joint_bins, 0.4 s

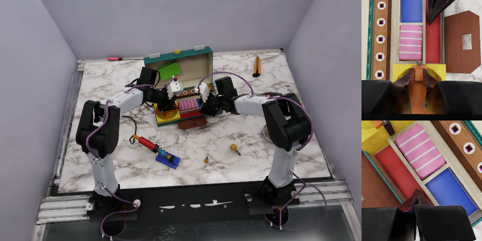R joints 22 112 62 1 -30 -33, 395 -73 25, 34 68 -65, 91 -42 3, 0. L joints -20 114 78 -19 44 45, 401 55 69, 14 -79 -60, -99 -17 0, 14. Camera -127 40 890, 48 -1 -88, -5 -100 -2

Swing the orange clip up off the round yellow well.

128 128 127 129 128 128 0 131 121 132 114 133 131 0
